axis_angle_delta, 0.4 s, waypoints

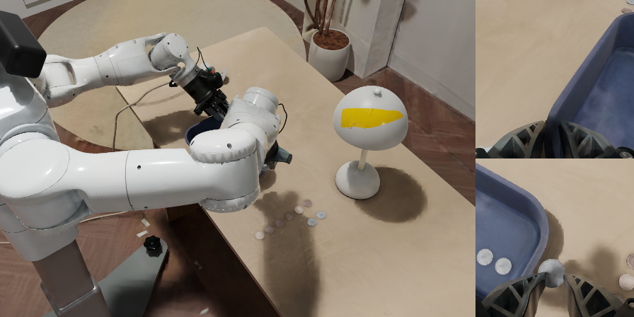R 513 -108 92, 27 15 -95, 50 -86 0, 23. L 560 130 47, 38 -60 -71, -83 -56 4, 11. Camera -43 -792 1086, 38 55 -74, 82 -57 0

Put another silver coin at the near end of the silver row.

right position: 0.3 -13.1 -2.7; rotation: 0.02 -0.05 -1.00 5.7; gripper: 1.6
left position: 0.0 0.0 0.0; rotation: 0.67 0.64 0.38 0.1; gripper: 0.3
